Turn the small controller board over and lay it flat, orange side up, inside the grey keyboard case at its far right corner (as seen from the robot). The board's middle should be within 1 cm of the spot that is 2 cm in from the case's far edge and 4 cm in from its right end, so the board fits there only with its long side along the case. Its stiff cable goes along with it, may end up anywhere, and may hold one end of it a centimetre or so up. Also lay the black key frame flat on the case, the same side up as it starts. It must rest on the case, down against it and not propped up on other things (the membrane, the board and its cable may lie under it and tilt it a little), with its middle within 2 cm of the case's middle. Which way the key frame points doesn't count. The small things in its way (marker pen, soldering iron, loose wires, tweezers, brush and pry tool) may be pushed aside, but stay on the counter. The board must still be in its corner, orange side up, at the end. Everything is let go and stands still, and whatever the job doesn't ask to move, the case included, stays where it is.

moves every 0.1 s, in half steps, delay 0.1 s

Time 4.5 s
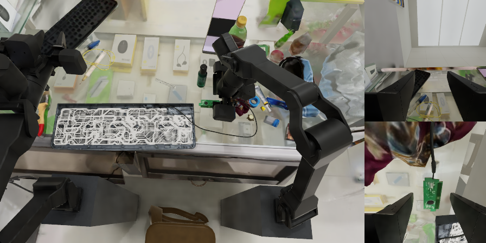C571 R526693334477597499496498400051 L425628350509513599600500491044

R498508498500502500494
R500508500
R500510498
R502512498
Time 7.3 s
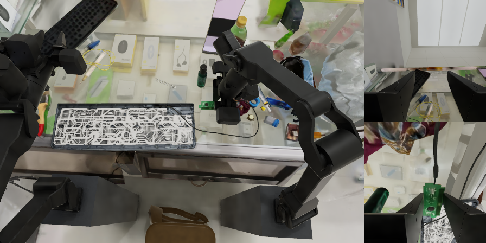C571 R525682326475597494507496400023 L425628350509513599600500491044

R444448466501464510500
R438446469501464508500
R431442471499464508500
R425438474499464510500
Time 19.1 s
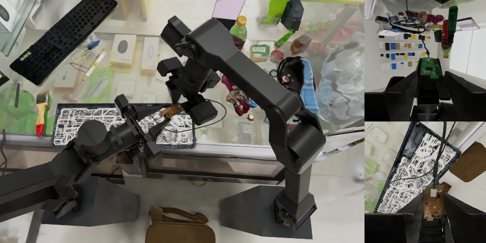C571 R497658314469593482555502417023 L489656310582515555444503583038

R527418481533498509504 L425454520487474504500
R527420481531498508500 L422450536485468504500
R527418481531498508500 L422450536483468504500
R526416483533498509500 L422448536485468504500
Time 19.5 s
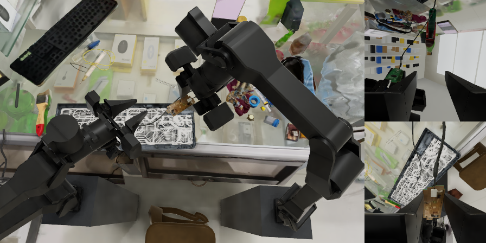C571 R503641311463593503555525420023 L474647313572523566431508572038

R526416483533498509500 L425450534485468504500
R527416481533498511500 L425452534485468504500
R527416481531498510500 L425450534485468504500
R515450490539460493500 L455470520464466467500
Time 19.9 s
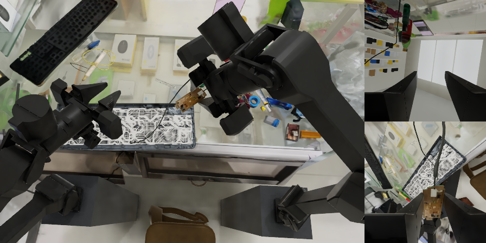C571 R508622307455586525554548431023 L456635321552533579415512551038

R504484499548424474500 L485492506447464426500
R500502500553406465500 L500502500440462405500
R500500500553406467500 L500500500442462407500
R500500500553406467500 L500500500442462407500
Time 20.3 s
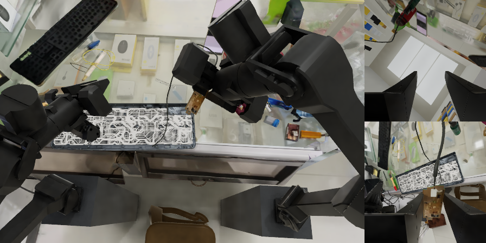C571 R509620307455585527585550482023 L454634322550534580426564519038

R500500500551406467500 L498500500440460407500
R500500500551404467500 L500502500440462407500
R500498500553404467500 L500500500440462407500
R500500500553406467500 L500500500440462407500
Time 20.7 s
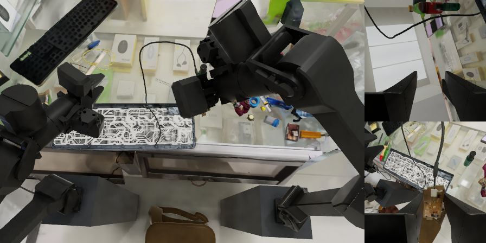C571 R509619307456585527580524555023 L455634322550534580482594471038

R500500500553406467500 L500500500442462407500
R533478498543444478500 L468480516461462446500
R567454497533482492500 L435460530478466487500
R585442497528502502500 L418446537485468506500
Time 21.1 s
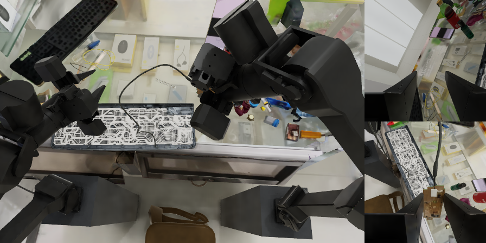C571 R513617307455584532543489590023 L451632324544537582538575446038

R585444497528502502500 L420448536483468504500
R583446497528500500500 L420448536483468504500
R583444497528500500500 L420448536485468504500
R581442497528500500500 L420450536485470504500
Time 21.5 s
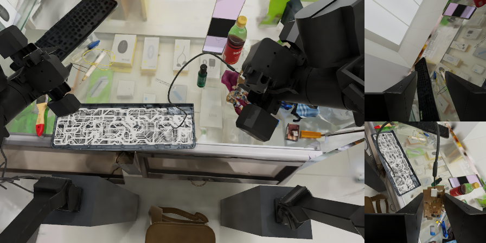C571 R530605307455575548545472585023 L434621331524547585547571447038

R583442497528500500500 L419450535485468504500
R549466497516500500500 L453472520490480503500
R514488498506500501500 L485490506496494501500
hold
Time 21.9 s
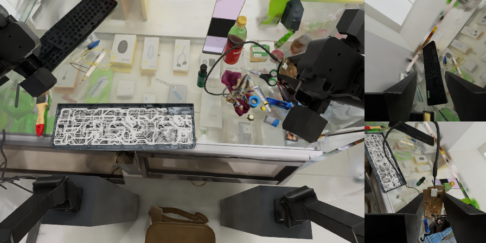C571 R543596306454567558544460580023 L422614336509555583554568450038

hold
hold
hold
hold
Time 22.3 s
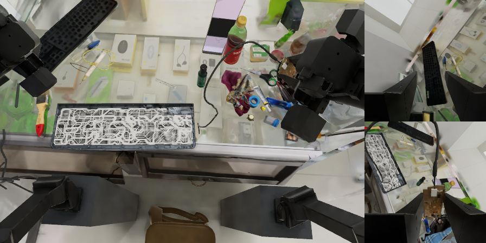C571 R543596307454567559545460580023 L422613336509555583554568450038

hold
hold
hold
hold
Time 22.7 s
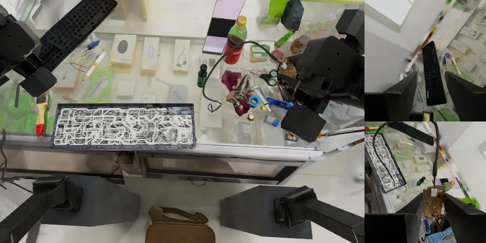C571 R543596307454567559545460580023 L422613336509555583554568450038

hold
hold
hold
hold
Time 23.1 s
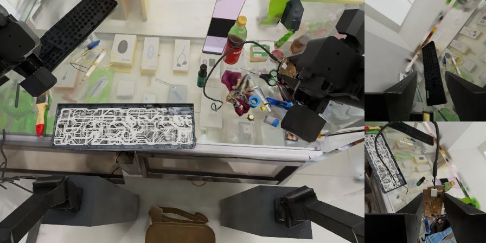C571 R543596307454567559545460580023 L422613336509555583554568450038

R495508507498498498500
R482522528493496495500
R462548555485496490500
R443576577480494483500
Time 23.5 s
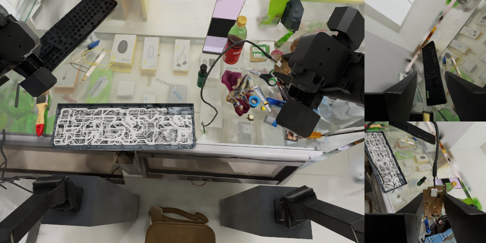C571 R539600312455571554542463583023 L422613336509555583554568450038

R424604587477492477500
R410630587473492472500
R399654577472490468500
R395674558473488464500
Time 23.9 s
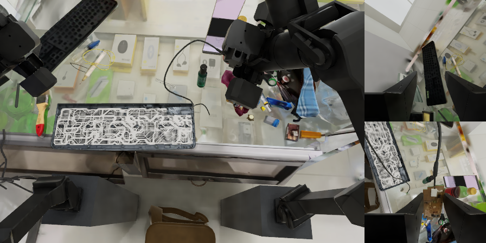C571 R524622327466585540532470590023 L422613336509555583554568450038

R396686538477486463500
R403690517479484463500
R420684497483484463500
R438668483486486466500
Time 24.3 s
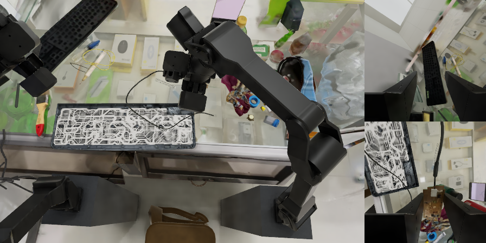C571 R503664332489597520512481597023 L422613336509555583554568450038

R455642478490488470500
R468606480493490477500
R486562486496494487500
R495524493
